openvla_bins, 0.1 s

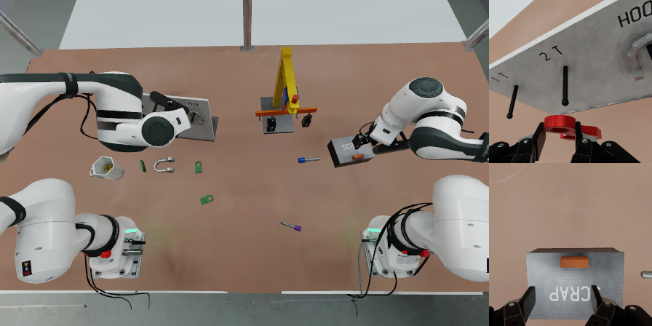R 479 -71 892, 4 35 94, -98 18 -3, 68. L -316 -142 836, -33 -20 92, 85 38 38, 37. Camera 935, -1 -36 -93

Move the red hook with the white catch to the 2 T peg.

128 128 128 128 128 128 195 128 128 128 128 128 128 0
